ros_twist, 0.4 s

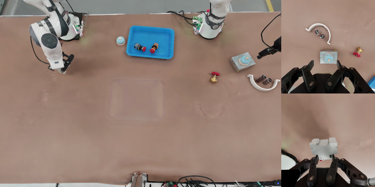R 313 -529 82, -16 -38 -91, 92 -39 -1, 45. L 321 746 180, -8 -3 -100, 35 -94 0, 83. Camera 864 33 1039, -34 -1 -94, 0 100 -2

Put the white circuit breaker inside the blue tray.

right_twist: {linear: {x: -0.068, y: 0.220, z: 0.027}, angular: {x: 0.01, y: 0.01, z: -0.05}}
right_gripper: {position: 0.005}
left_twist: {linear: {x: 0.000, y: 0.000, z: 0.000}, angular: {x: 0.00, y: 0.00, z: 0.00}}
left_gripper: {position: 0.084}
